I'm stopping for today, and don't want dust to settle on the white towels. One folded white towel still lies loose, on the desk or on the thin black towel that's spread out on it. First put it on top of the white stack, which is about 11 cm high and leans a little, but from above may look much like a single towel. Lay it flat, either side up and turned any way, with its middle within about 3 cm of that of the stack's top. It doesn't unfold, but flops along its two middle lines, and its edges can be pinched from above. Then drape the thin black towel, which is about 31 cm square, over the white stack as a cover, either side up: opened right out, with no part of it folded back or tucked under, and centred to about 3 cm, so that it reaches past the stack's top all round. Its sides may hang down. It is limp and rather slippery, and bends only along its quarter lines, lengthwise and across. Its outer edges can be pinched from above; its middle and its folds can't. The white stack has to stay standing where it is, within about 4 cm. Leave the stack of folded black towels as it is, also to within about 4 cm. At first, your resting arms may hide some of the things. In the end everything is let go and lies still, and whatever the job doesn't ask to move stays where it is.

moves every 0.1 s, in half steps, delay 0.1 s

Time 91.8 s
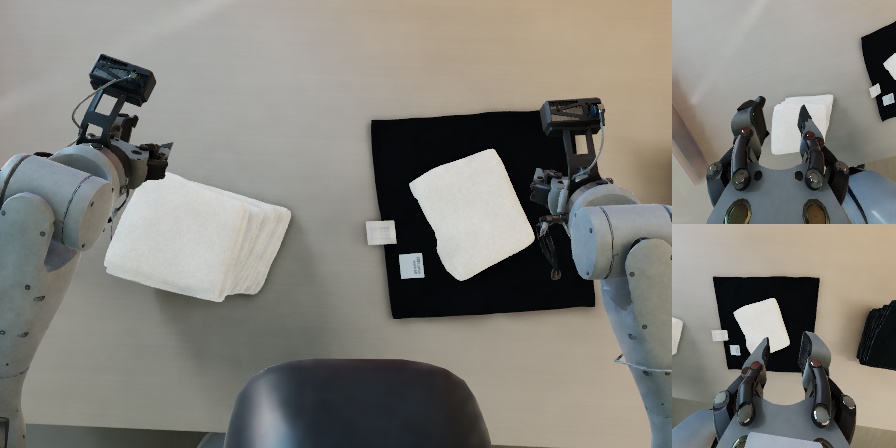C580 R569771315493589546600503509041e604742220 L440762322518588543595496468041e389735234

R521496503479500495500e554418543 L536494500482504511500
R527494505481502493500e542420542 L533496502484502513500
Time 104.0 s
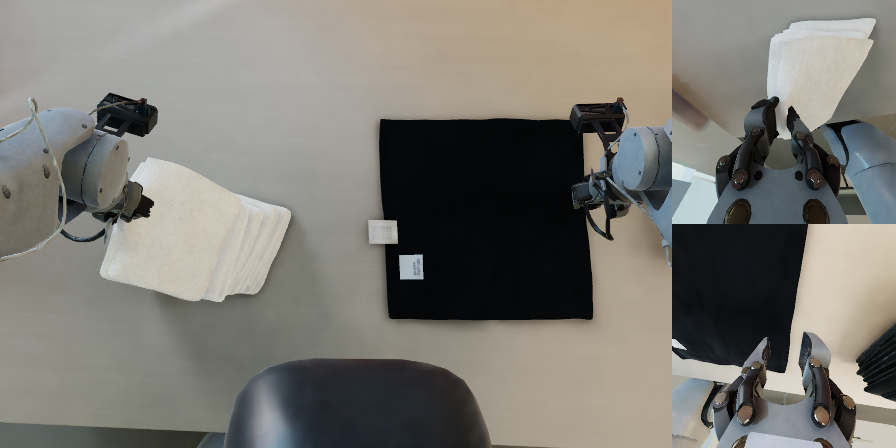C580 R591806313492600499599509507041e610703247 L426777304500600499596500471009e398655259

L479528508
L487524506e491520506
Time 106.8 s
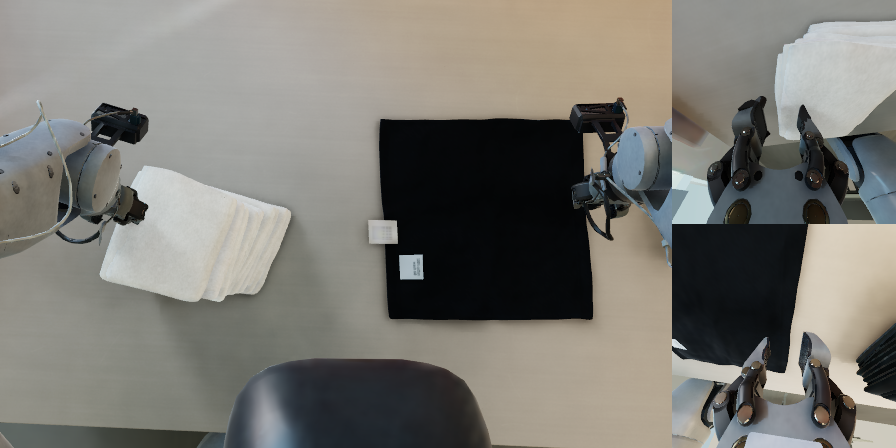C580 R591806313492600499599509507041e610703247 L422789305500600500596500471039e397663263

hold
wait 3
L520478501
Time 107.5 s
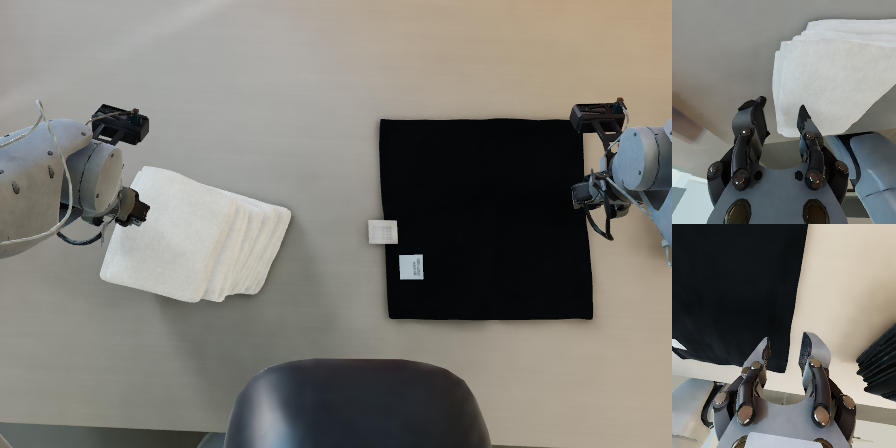C580 R591806313492600499599508507041e610703247 L426784305500600499596500473039e398660262

L558458508502496498500
L570470506502494498500
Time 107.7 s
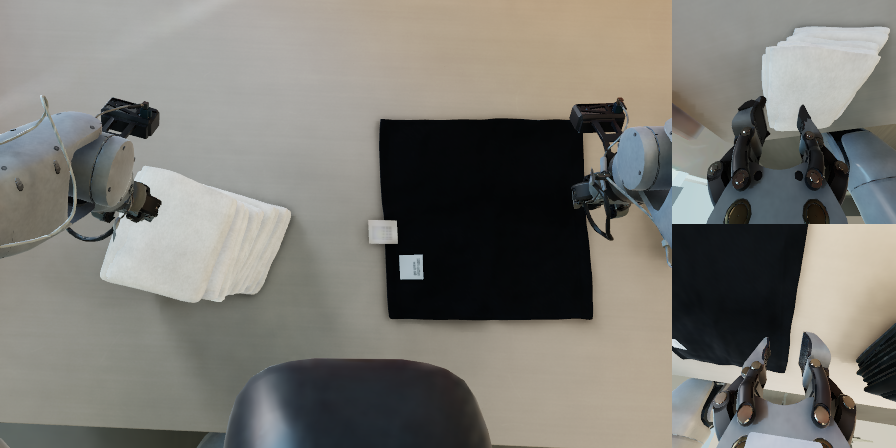C580 R591806313492600499599508507041e610703247 L430780305501600499597499475039e399659262

L574476504500494498500
L574484506e517510515
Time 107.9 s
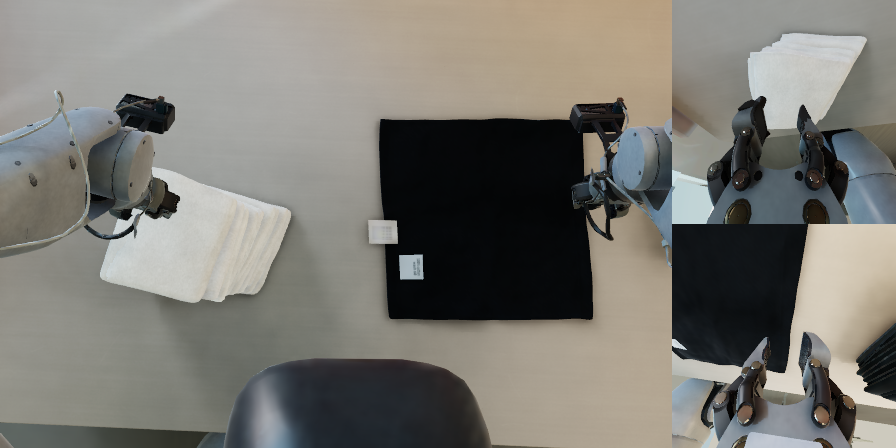C580 R591806313492600499599508507041e610703247 L439777306501600499598499478039e402658263

L574492506500496498500e518518519
L578498503502494498500
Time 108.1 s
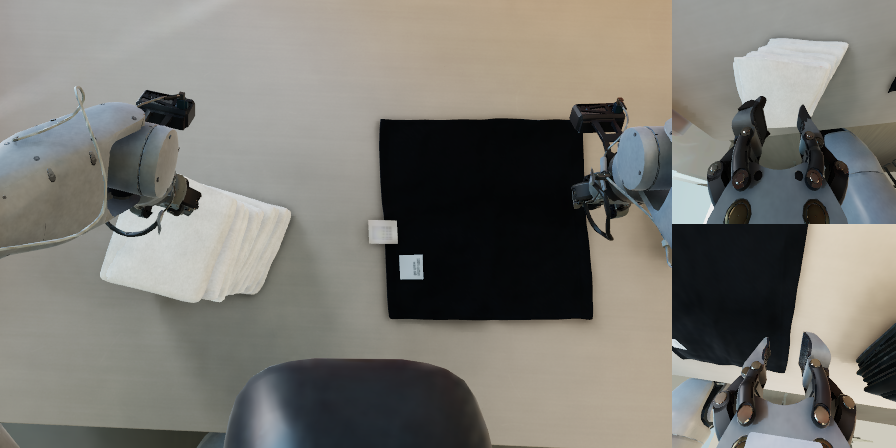C580 R591806313492600499599508507041e610703247 L447777306502600499598498481039e404660265

L578502503502496498500
L578504503500498498500
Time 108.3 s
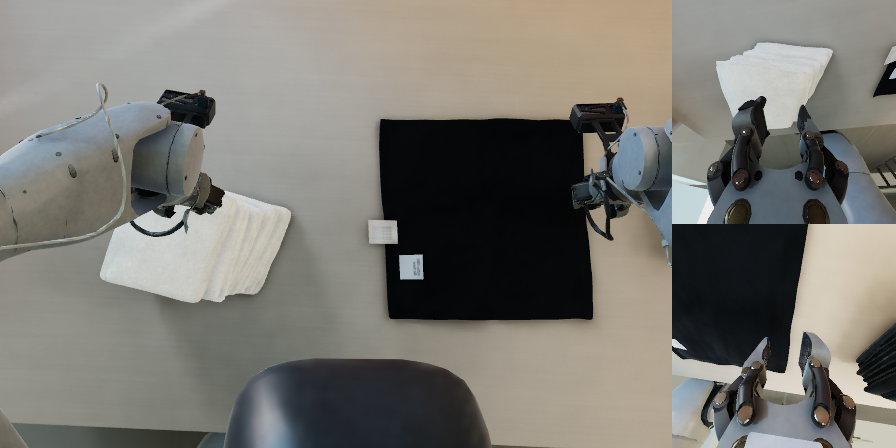C580 R591806313492600499599508507041e610703247 L453777306502600500598498482039e407661267

R500502500 L574506504500496498500
L576510503e531532525
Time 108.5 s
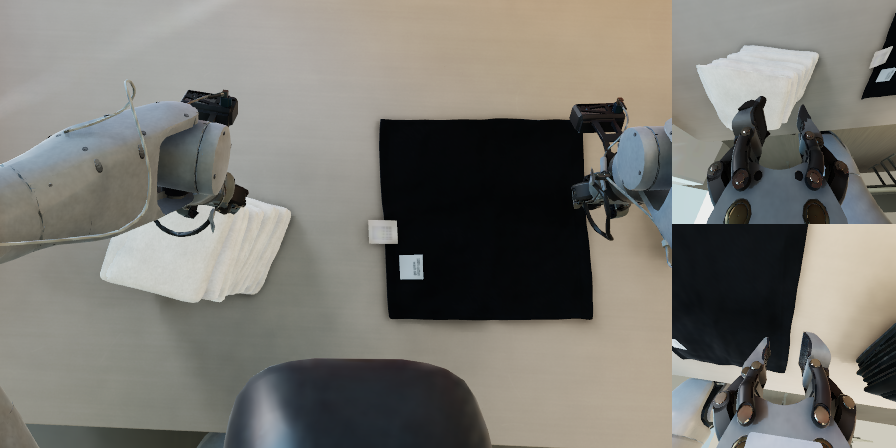C580 R591806313492600499599508507041e610703247 L460777306503600499599497484039e410663269

R500504498 L574514504500496498500e533538525
R500504498500502500500 L577516501
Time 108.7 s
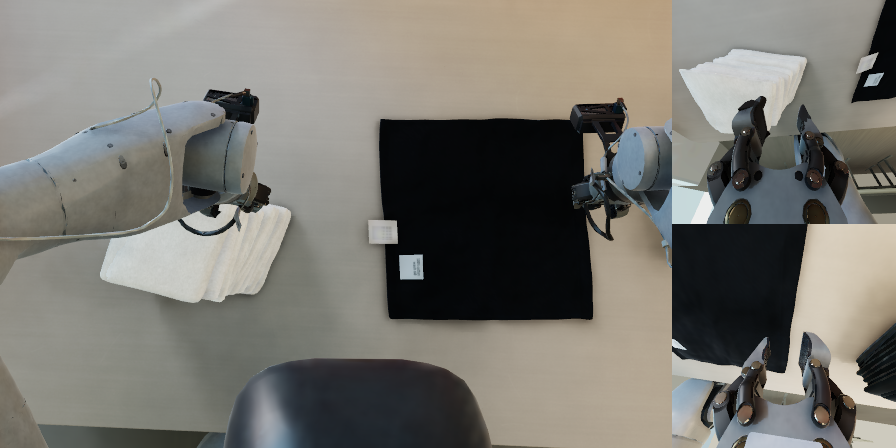C580 R591807312492600499599508507041e610704247 L469779307503600499599497486039e415666272

R499506496 L576520503500496498500
R499506494500504500500 L574522504500496498500
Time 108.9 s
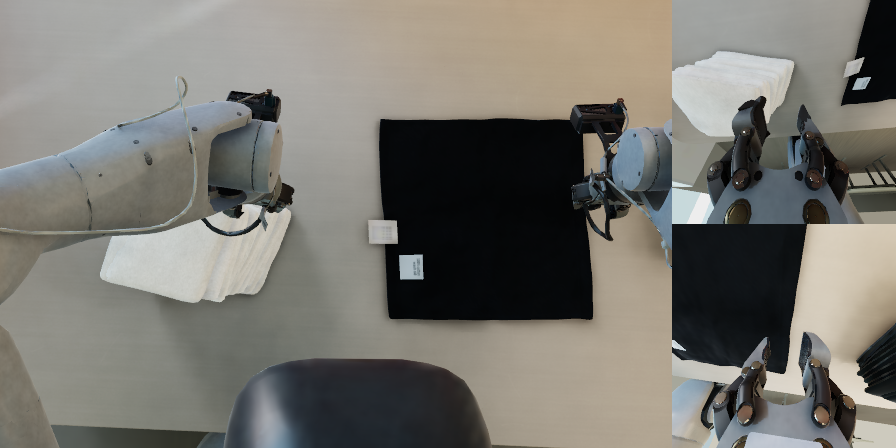C580 R591807312492600499599508507041e610704247 L475780307504600499599496488039e419669274

R499506494 L571524502500496498500
R497506492 L571526502502496498500
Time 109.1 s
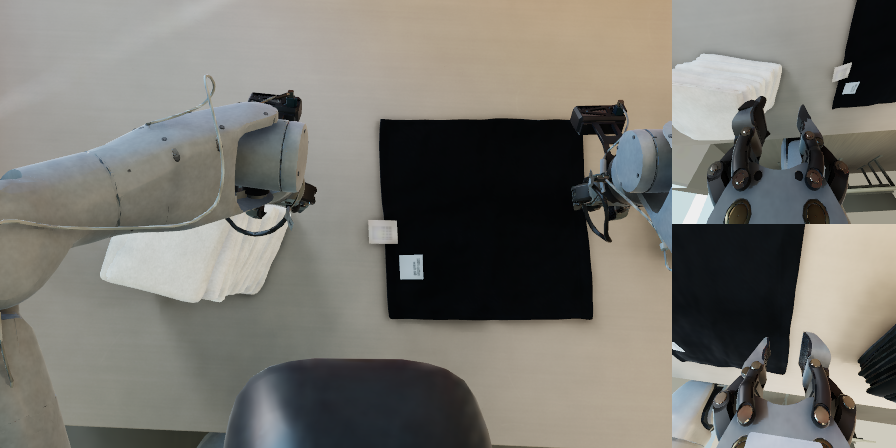C580 R591808312492600500600508506041e611704246 L483783308504600499599496490039e425673276

R497508492500504500500 L571530500502496498500
R499508492 L571532500500494498500
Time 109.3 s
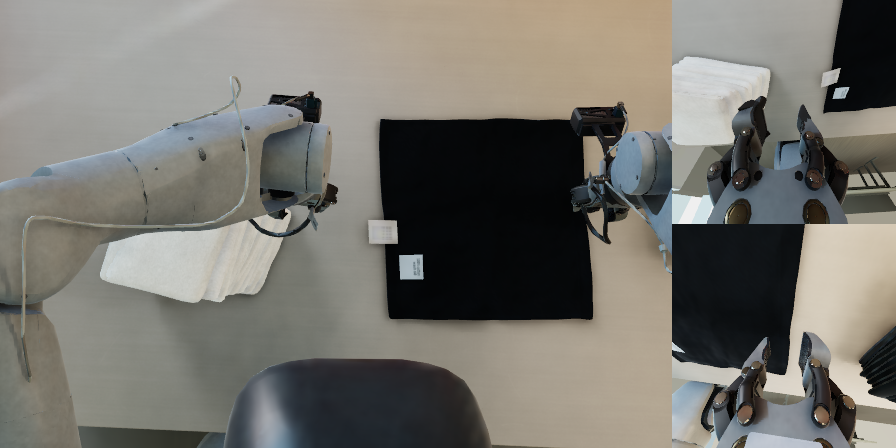C580 R591808311493600500600507505041e611704246 L488785308505600500600495491039e429675277

R499508492 L569536500
R497508492498504500500 L567540501500496498500
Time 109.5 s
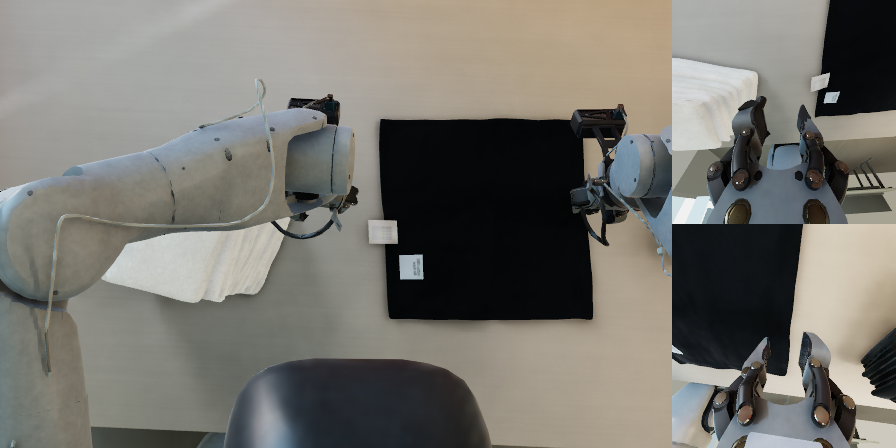C580 R591809311493600500600507505041e611704246 L495789308505600500600495493039e434680278

R497510492 L565540501500494498500
R497510492500504500500 L561546500500494498500
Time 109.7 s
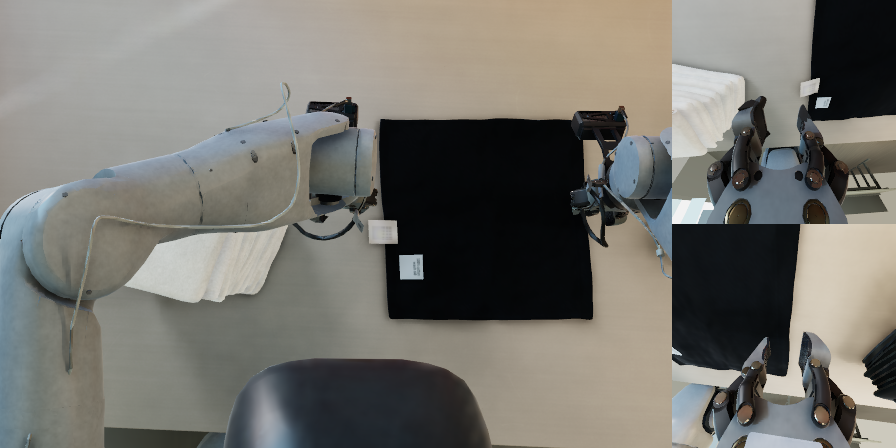C580 R591810310493600500600507503041e611705246 L501793308506600500600494496039e440684278

R497508492 L557552500500494498500
R496506490 L548550498500494498500e557542490
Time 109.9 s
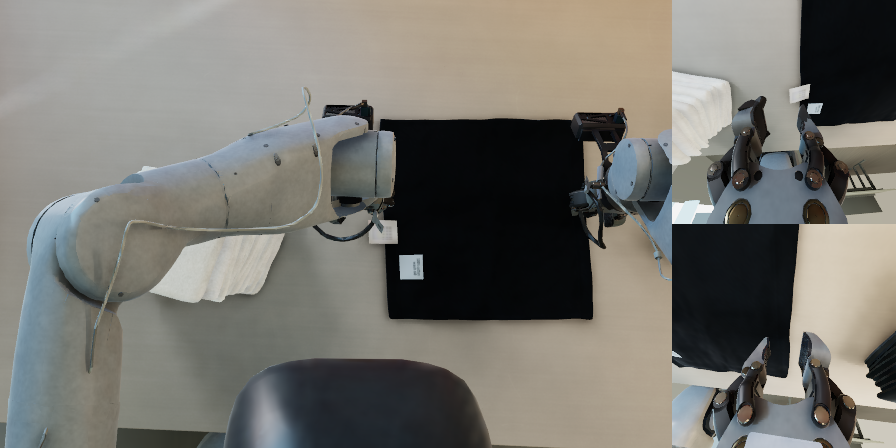C580 R591811310493600500600507502041e611705245 L508799308507600500600493499039e446690278

R499504494 L532532499e541522491
R497504496 L516530501
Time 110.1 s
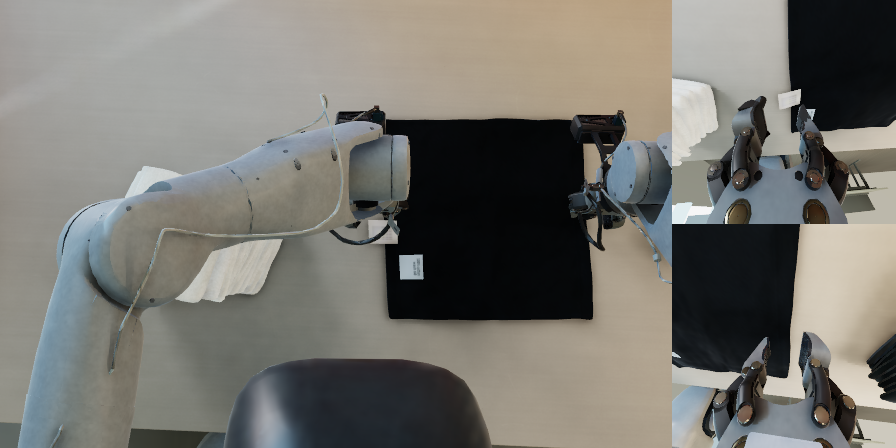C580 R591811310493600500600507502041e611705245 L511801308507600500600493499039e449692277

R497504496498504500500 L513534504
R497504496 L514534498
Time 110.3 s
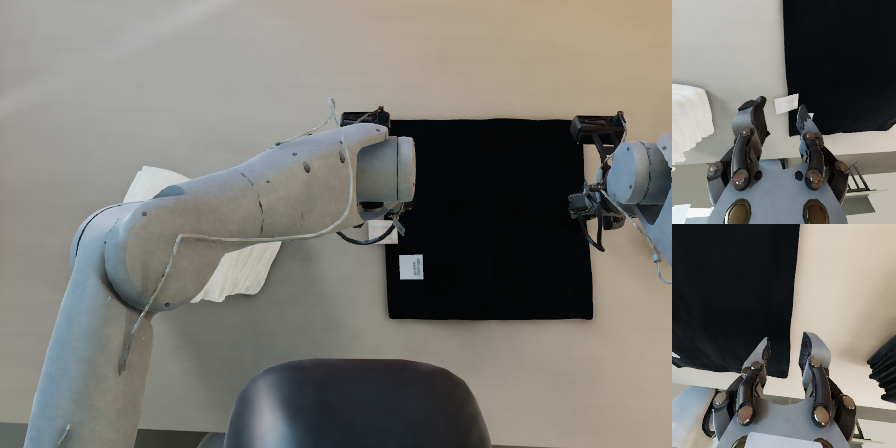C580 R591811309493600500600507501041e611705245 L512804308507600500600493500039e452695276

R498502498 L512528498500498500500
L510522500
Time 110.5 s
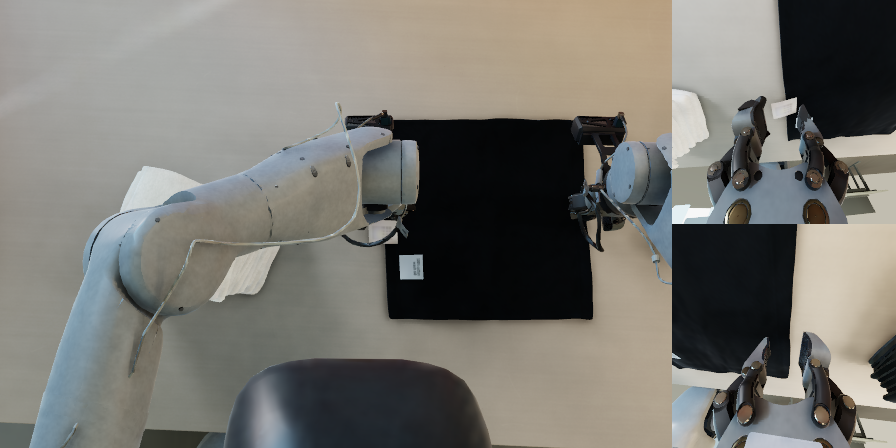C580 R591811309494600500600506501041e611705245 L513807308507600500600493500039e453697276

L508518499
R498502498 L506514499
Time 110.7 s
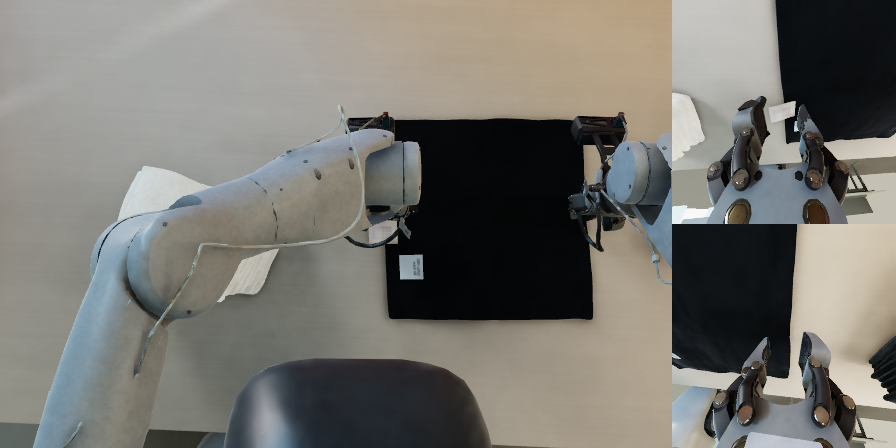C580 R591811309493600500600507501041e611705245 L514809308507600500600493501039e455699275

L506514499
L506514501
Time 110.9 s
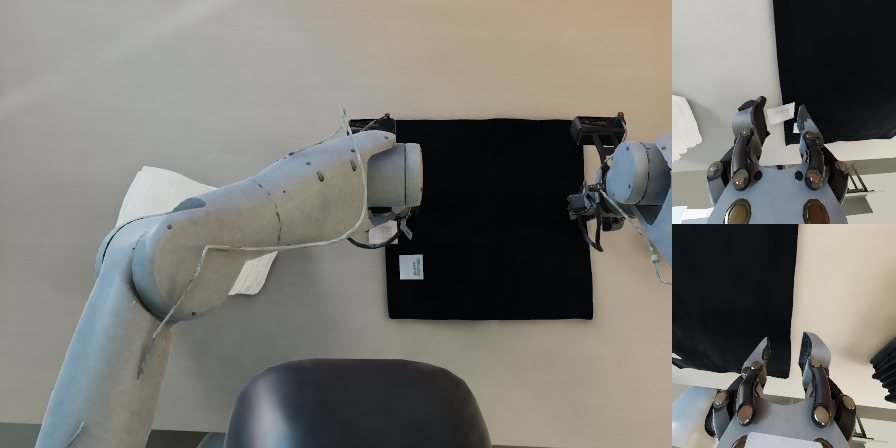C580 R591812309493600499600507500041e611705245 L515810308507600500600493501039e455700275

L508516501
L504512499
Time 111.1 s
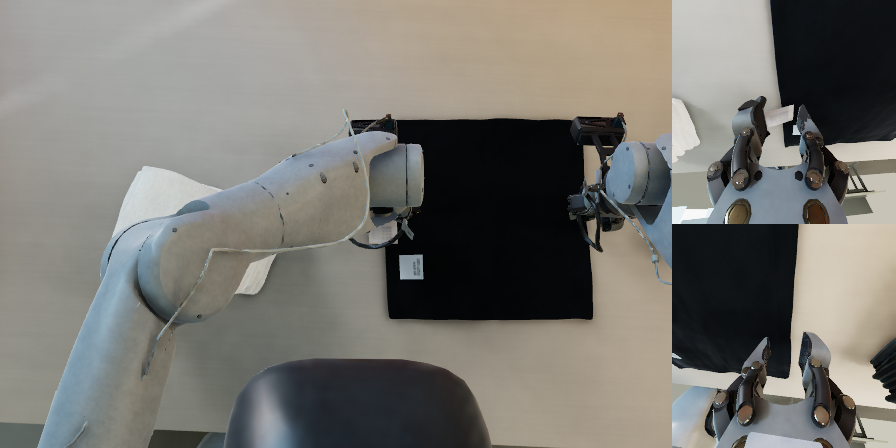C580 R591812309493600499600507500041e611705245 L515811308507600500600493501039e456701274

L502506498
hold
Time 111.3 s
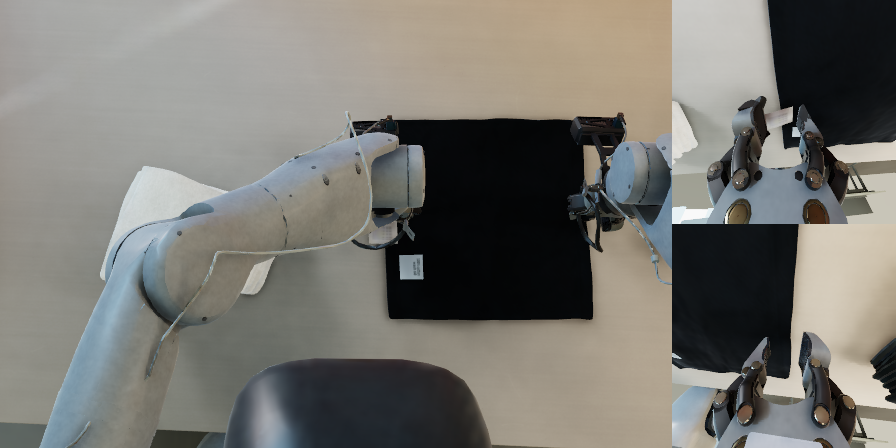C580 R591812309493600499600507500041e611705245 L515812308507600500600493501039e457702274

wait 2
R500506498 L502506500
R500512498 L502512500
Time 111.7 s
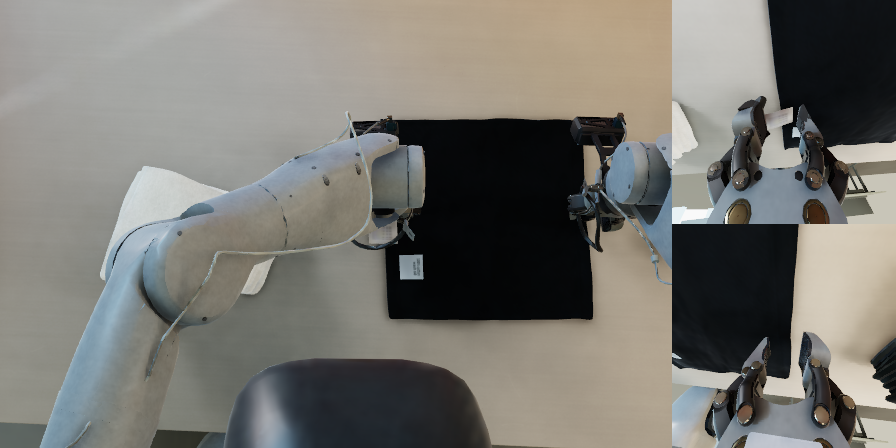C580 R591812309493600499600507500041e611706245 L516812308507600500600493501039e457702274

R500510500 L500510500
R500510500 L500510500
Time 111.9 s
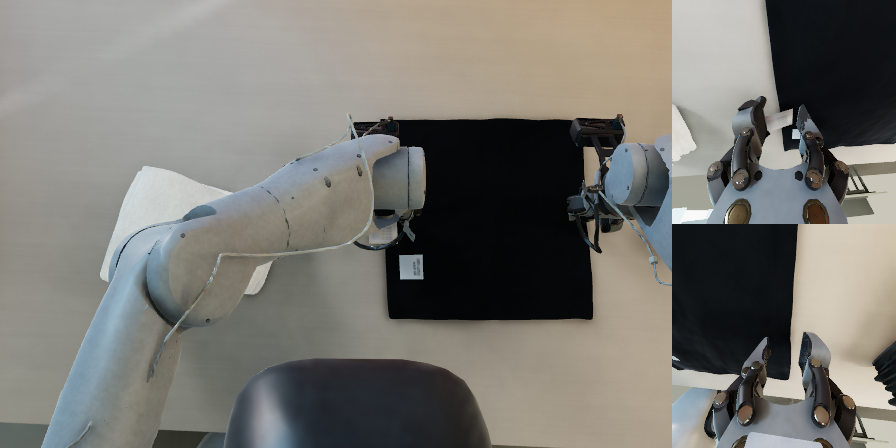C580 R591813309493600499600507500041e611706246 L516814308507600500600493501039e457703273

R500512500 L500510502
R498508500 L500508500
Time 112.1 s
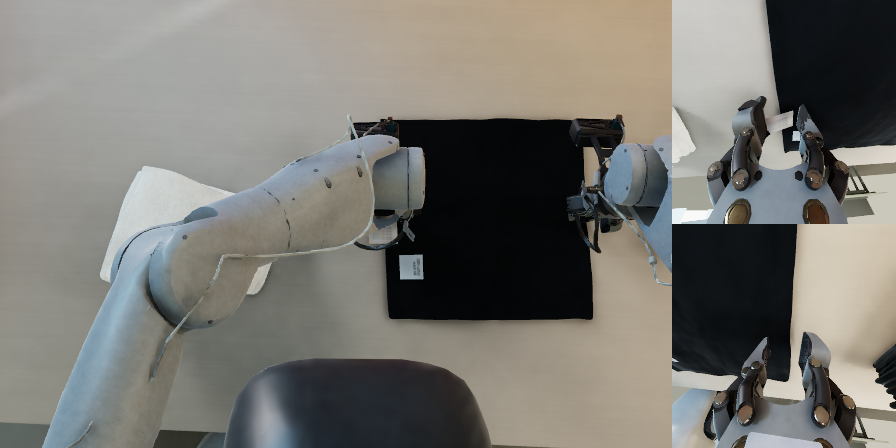C580 R591814309493600499600507500041e610707246 L516814308507600500600493501039e458704273

R498508500 L500510500
R498512500 L500512500
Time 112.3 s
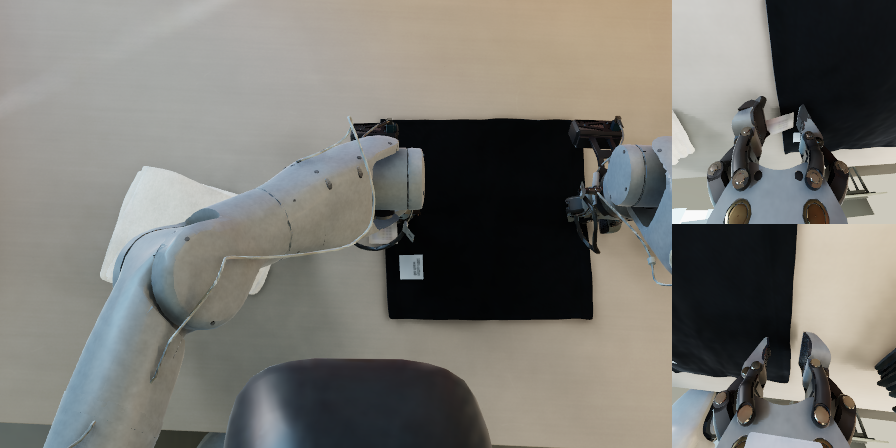C580 R591815309493600499600507500041e610707246 L516815309507600500600493501039e458705272

R500510500 L500510498
R500510500 L500512498
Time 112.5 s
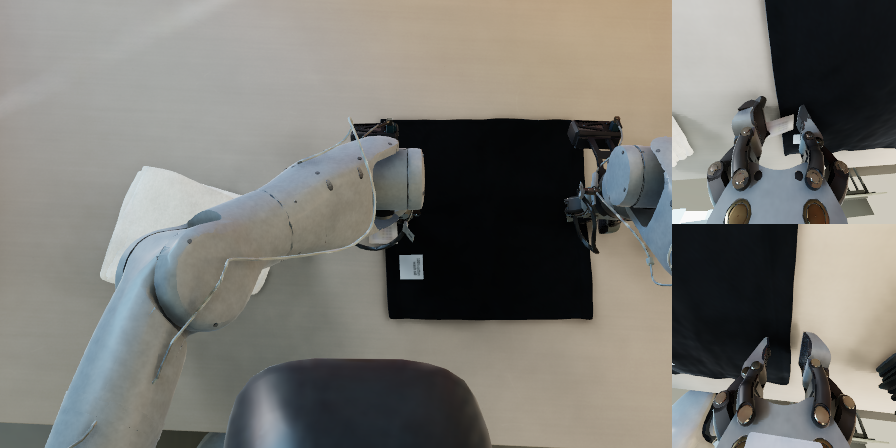C580 R591816309493600499600507500041e610708246 L516816309508600500600492501039e459705272

R500500500 L500500500
R500500500 L500500500
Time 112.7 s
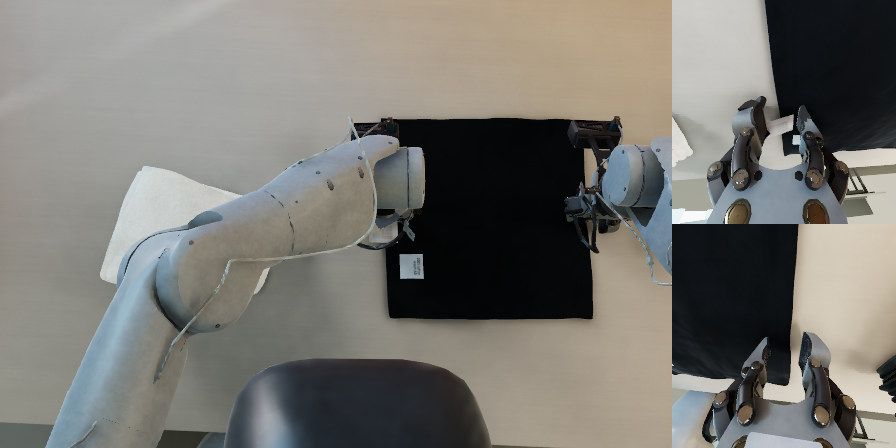C580 R591816309493600499600507500041e609708246 L516816309507600500600492501039e459705272

R500498500 L500500498
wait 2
R500498500500500500460 L498500498500500500461
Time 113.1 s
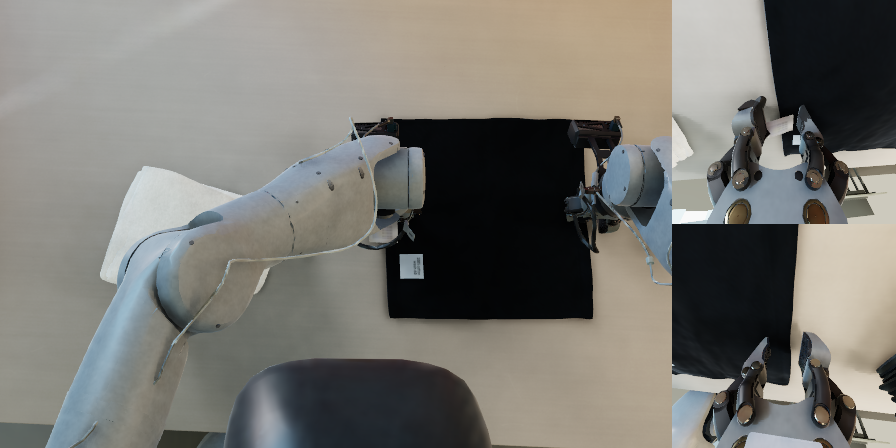C580 R591816309493600499600507500034e609707247 L516816309508600500600492500033e459705272

R500498500500500500460 L498500498500500500461
R508500499500500498474 L496502499498498500474
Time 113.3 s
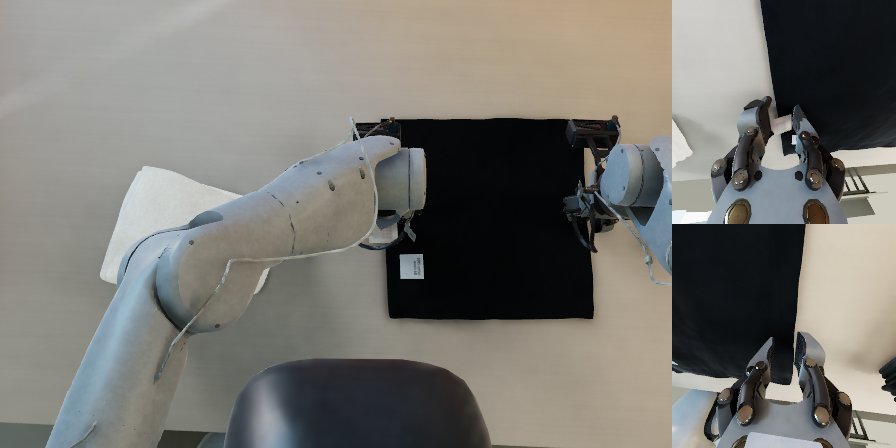C580 R591815309493600499600507499009e610707246 L516815309508600500600492501009e459705272

R502502498500498500492 L498502500498500500492
R502500500500498500492 L500502498500500500492
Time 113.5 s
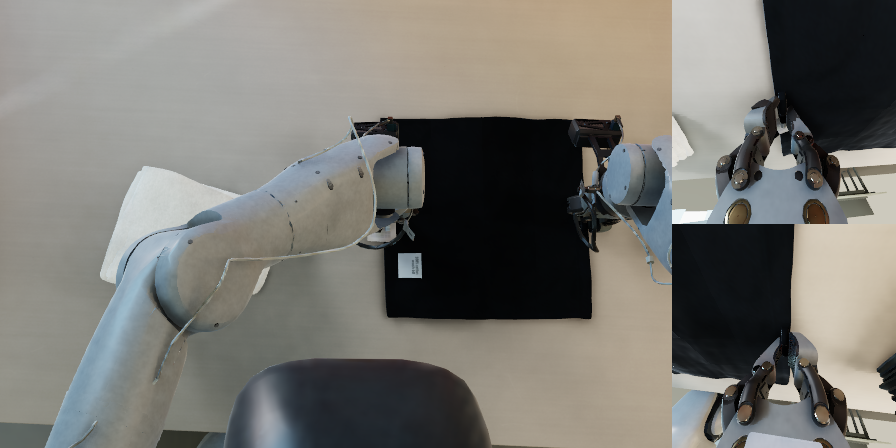C580 R591815309492600499600508500009e610707246 L516816309508600500600492501009e459705272

R502500500500500500492 L500502498500500500492
hold
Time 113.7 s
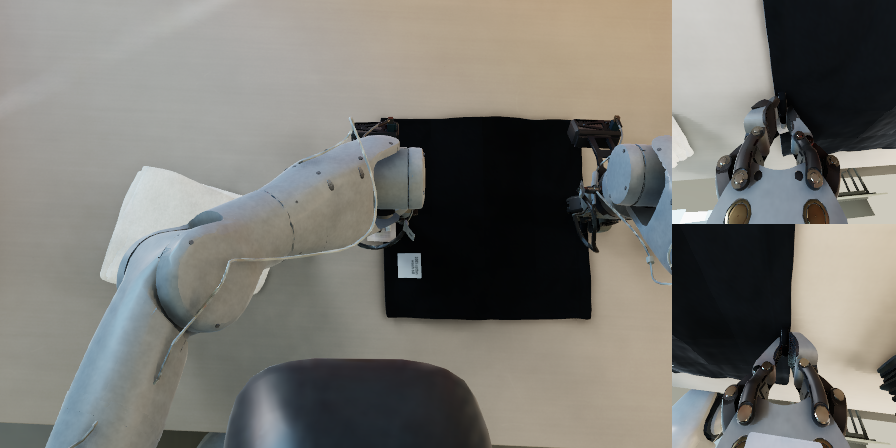C580 R591816309492600499600508500009e610707246 L516816309507600501600493501009e459705272

hold
hold
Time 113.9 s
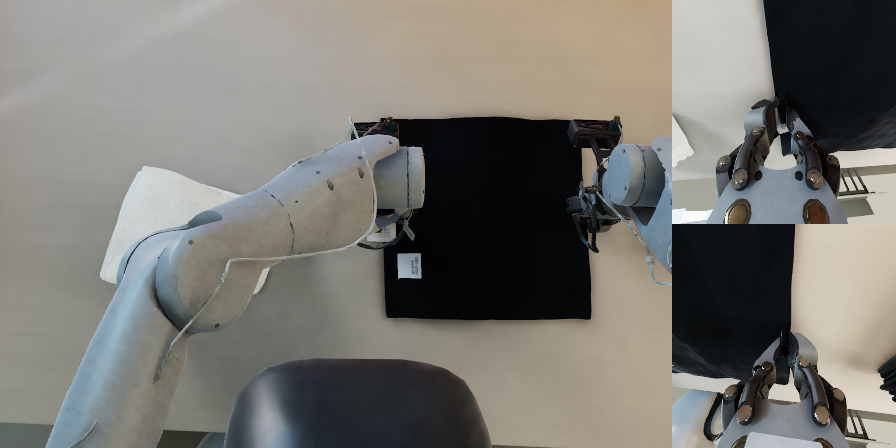C580 R591816309492600499600508500009e610707246 L516816309508600500600492501009e459705272

hold
R490470500 L502470498
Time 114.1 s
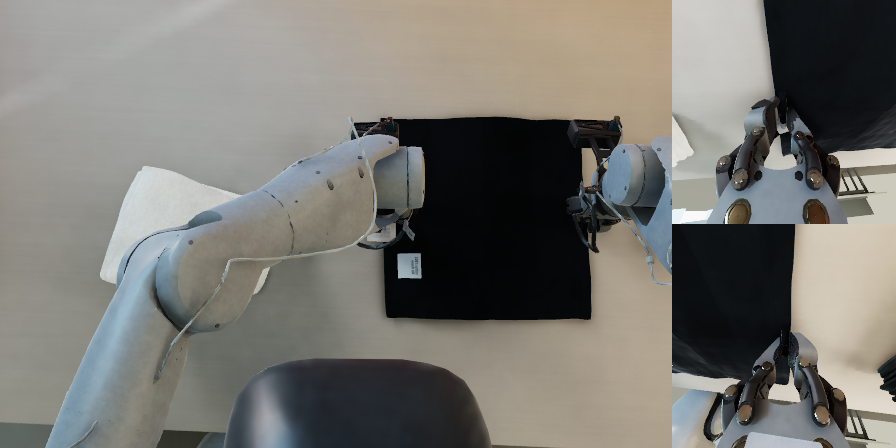C580 R591816309492600499600508500009e610707246 L516816309508600500600492501009e458705273

R480440499502498500492 L502442498
R458412505505498507492 L489412506502502502492
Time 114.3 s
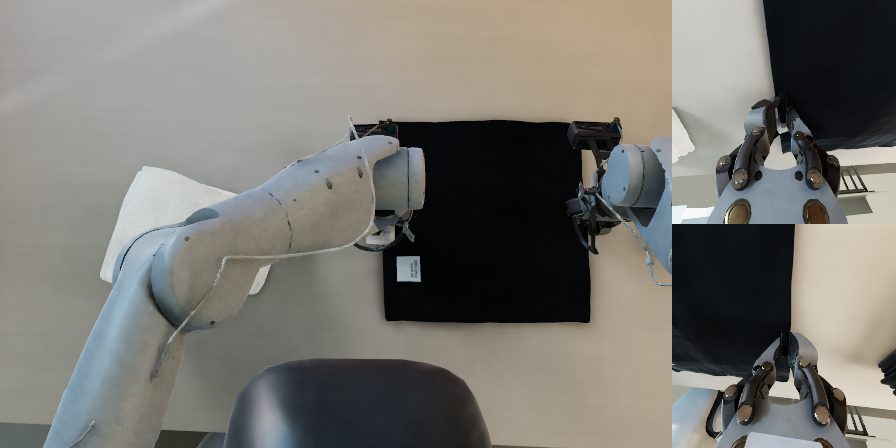C580 R589811308493600498600507500009e611705245 L515811308507600499600493501009e456701274

R443400502504502511492 L471402509
R431404498502506514492 L449402513502504500492
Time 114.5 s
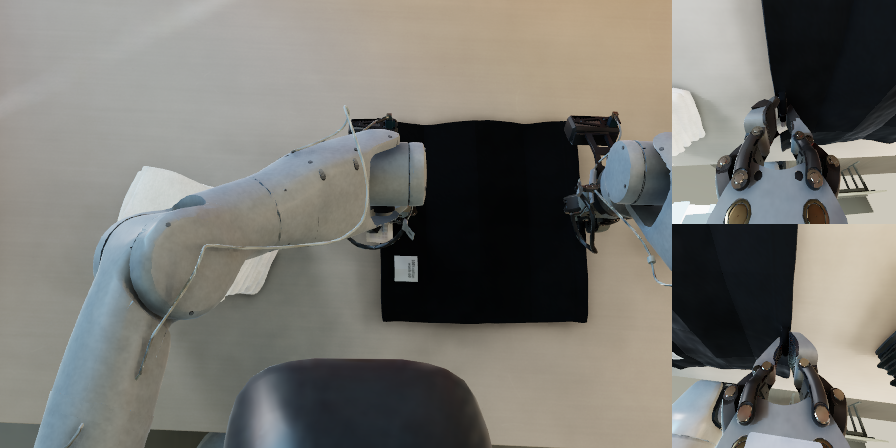C580 R584802307490600499600510500009e614701243 L512802308506600499600494500009e452693276

R420410493503508516492 L433410513502508502492
R411420491503508516492e513494482 L421418512502508502492
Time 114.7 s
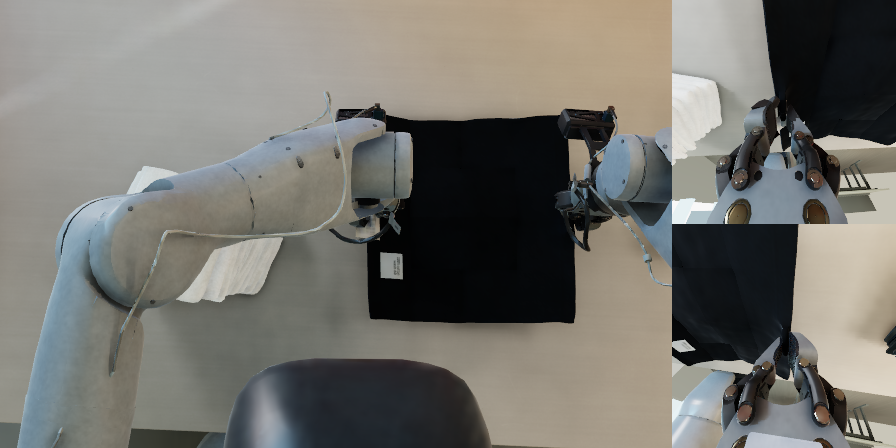C580 R577793306486599500599514496009e616699241 L506793308505600499600495498009e445685278

R407426490503506516492e508502488 L415426511502508502492
R415444488502504512492 L420444508500506502492
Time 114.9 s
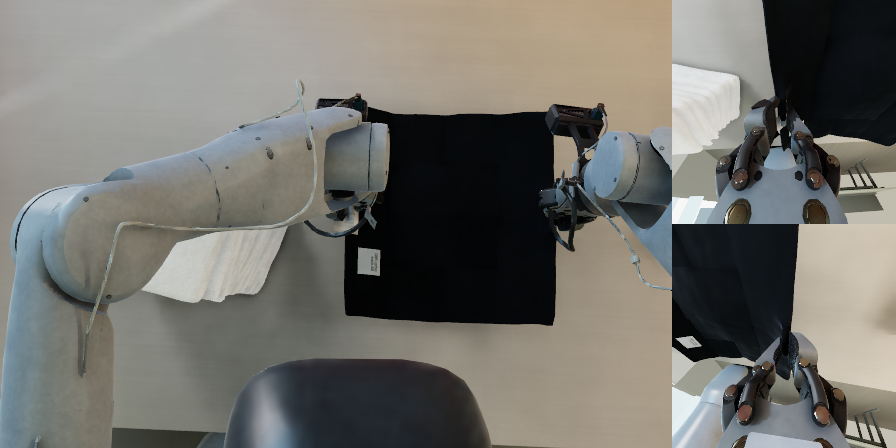C580 R568786305481598501598519494009e616699240 L497786309505600499600495494009e438677278

R427456488500504510492 L432456506500506502492
R430460492502504510492 L436460505
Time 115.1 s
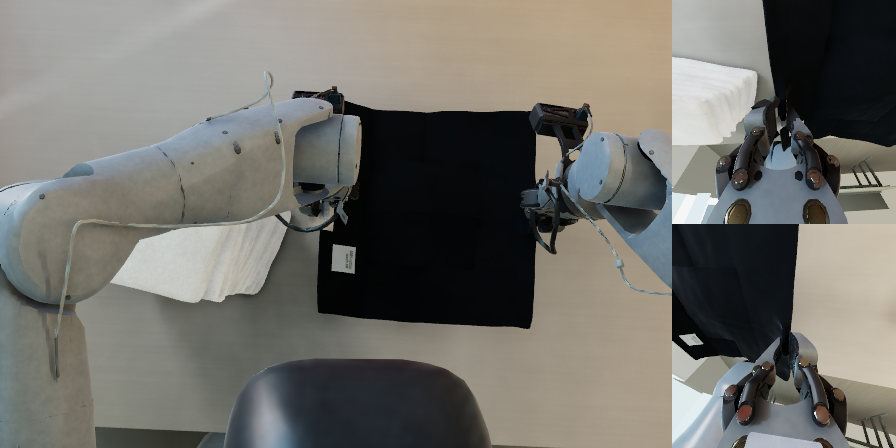C580 R561782303478598501597522492009e616698240 L490782309504600498600496492009e432672277

R453474498501502508492 L461474507
R451476496501500506492 L461478507502502500492
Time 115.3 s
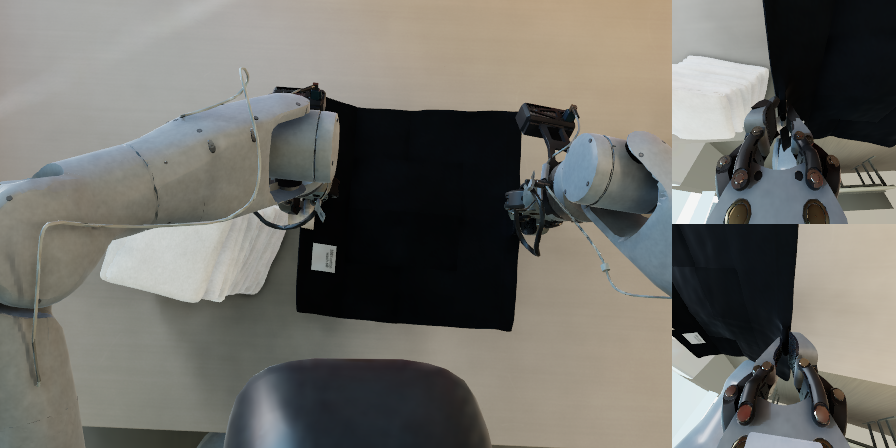C580 R555779303476597502597524490009e616698240 L484779309504600498600496491009e427669276

R437472490501504508492 L446472505502506502492
R423466491502502510492 L430466506
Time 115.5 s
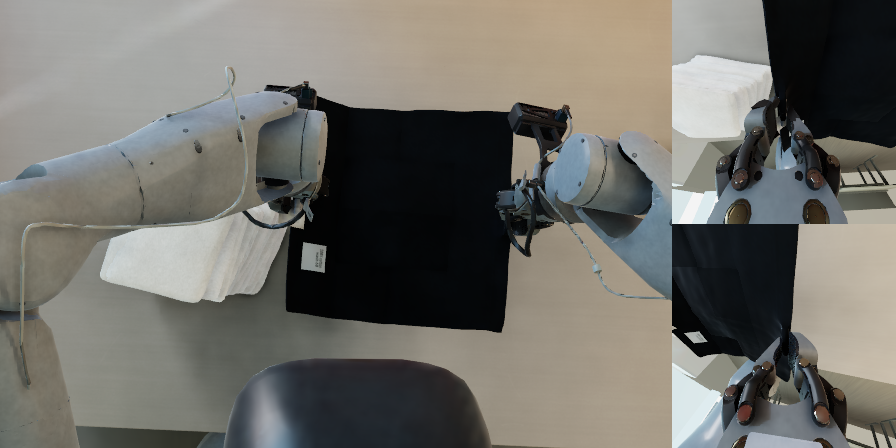C580 R550776302474597503596526489009e615698241 L480777309503600499599497490009e424667275

R452480494501500506492 L460478505
R450482494501502506492 L458482505502502500492
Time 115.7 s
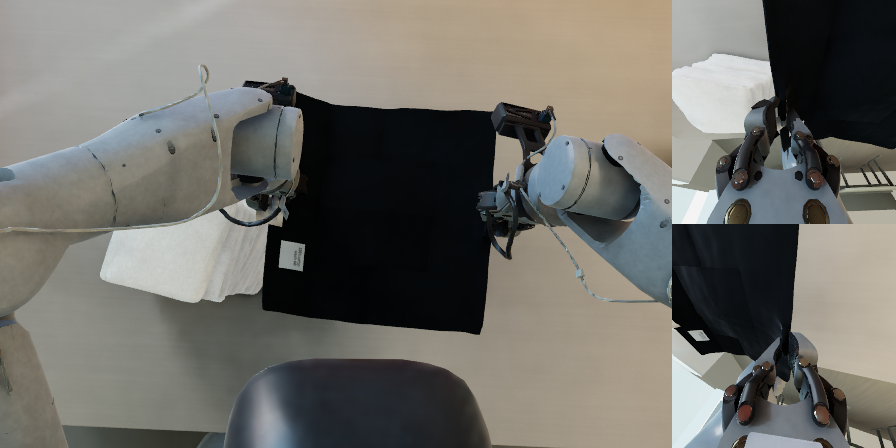C580 R544774302472596504595528488009e614699242 L474775309503600499599497489009e420664273

R435480487499504508492 L444476504502506500492
R423474489501502508492 L428472504500504502492
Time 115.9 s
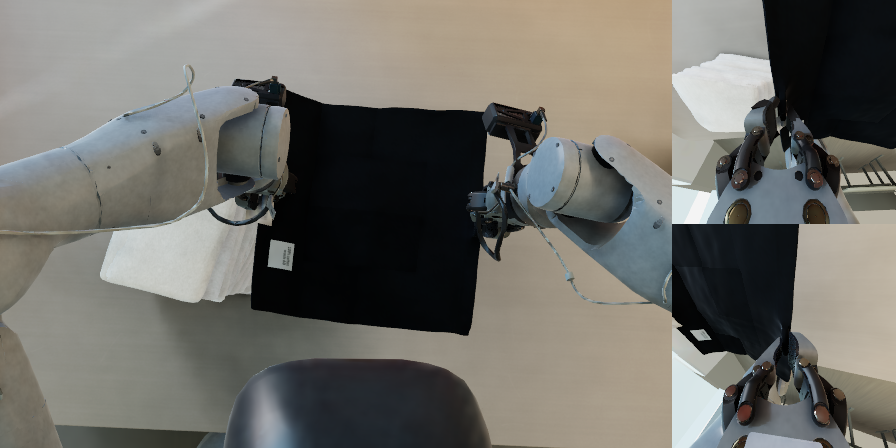C580 R540773301470595504594530487009e614699244 L469773309503600499599497487009e417662271

R450482492 L458482505
R450484492501500506492 L458484505502502502492
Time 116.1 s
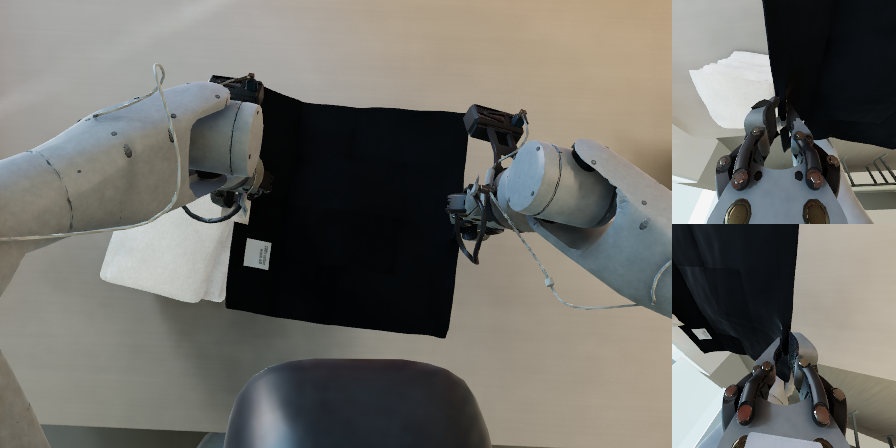C580 R534771300469595505594531487009e612700245 L464771309502600498599498487009e414660270

R435482487499504508492 L444482504
R423480487500502510492 L430478504502504502492e445492473
